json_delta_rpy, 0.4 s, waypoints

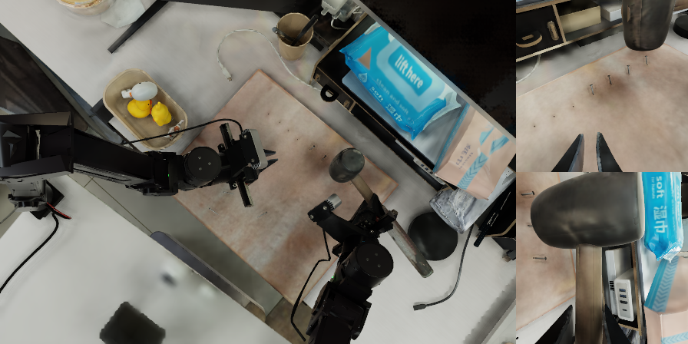R 399 -218 117, 82 25 -51, 55 -14 82, 20. L 355 -14 63, 77 -50 -40, -55 -84 0, 12. Camera 180 -122 1022, 14 11 -98, 64 -77 0

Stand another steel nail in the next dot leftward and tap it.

{"right": {"position": {"x": -20.4, "y": -46.7, "z": 7.6}, "rotation": {"roll": -0.2, "pitch": 0.9, "yaw": -4.2}, "grip": 0.00}, "left": {"position": {"x": 0.1, "y": 0.0, "z": -0.1}, "rotation": {"roll": 0.1, "pitch": 0.1, "yaw": 0.1}, "grip": 0.15}}
